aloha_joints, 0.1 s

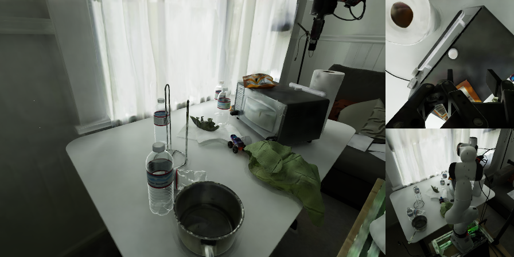R joints -16 6 -27 -101 2 106 -60, 440 -390 381, -2 1 -100, -30 95 1, 51. Camera 105 493 419, 69 -57 -45, -63 -78 3
[-0.279, 0.099, -0.463, -1.764, 0.042, 1.855, -1.040, 0.58]

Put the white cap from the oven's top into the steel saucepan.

[-0.287, 0.126, -0.458, -1.846, 0.068, 1.976, -1.195, 0.59]
